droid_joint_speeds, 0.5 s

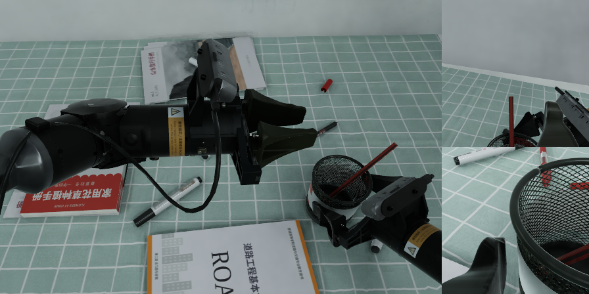R joints 17 96 -12 -16 -60 4, 308 -157 68, 79 47 -39, 51 -86 -1, 99. L joints -28 93 -61 80 -55 -65, 285 -52 262, 11 -99 -11, -99 -12 10, 33. Camera 20 35 563, 62 1 -79, -1 -100 -2

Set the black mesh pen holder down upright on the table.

[-0.29, -0.62, 0.25, -0.43, 0.31, 0.27, 0.00, 0.00, -0.02, -0.04, 0.04, 0.01, -0.07, 0.66]
